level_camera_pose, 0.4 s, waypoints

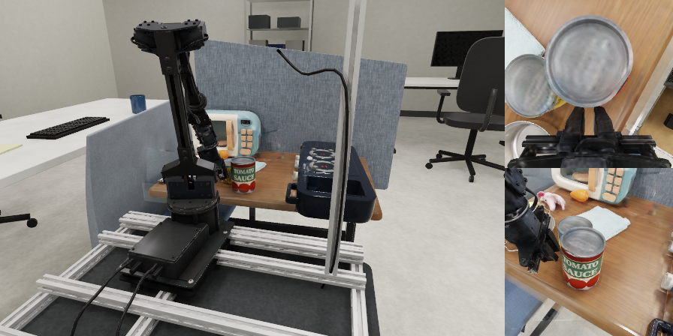R -80 296 742, 24 93 28, 21 23 -95, 10. Camera 346, 0 36 93, 100 1 0
R480574436524593528521523405010

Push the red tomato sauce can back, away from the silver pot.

R483576436524593527519523405010
